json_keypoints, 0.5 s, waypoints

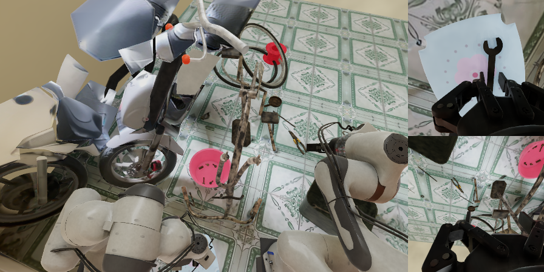R 351 -446 686, 49 0 -87, -2 100 -1, 88. L 3 7 171, 0 6 -100, 99 11 1, 32. Camera -92 -25 1395, 54 3 -84, 9 -100 2
{"right": {"points": [291.6, -446.0, 790.9, 351.8, -499.3, 686.9, 349.4, -391.8, 686.0]}, "left": {"points": [2.4, 0.5, 291.1, 28.4, 10.2, 171.5, -23.0, 4.2, 171.1]}}

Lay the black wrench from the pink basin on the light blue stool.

{"left": {"points": [3.7, -0.2, 287.1, 36.6, 10.3, 167.2, -31.6, 2.3, 167.5]}}
